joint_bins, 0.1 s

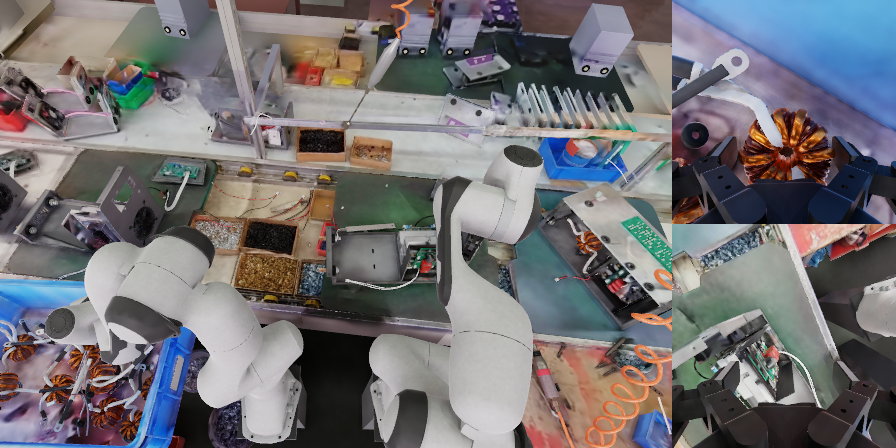R joints -13 -46 -7 -139 -6 93 56, 279 -331 370, -1 -2 -100, -87 49 0, 85. L joints 34 10 39 -144 -48 157 41, 137 675 40, 24 13 -96, 49 -87 0, 85. Camera -193 14 1195, 54 0 -84, 2 -100 1

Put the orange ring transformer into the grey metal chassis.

128 128 128 128 128 128 128 255 128 128 128 128 128 128 128 255
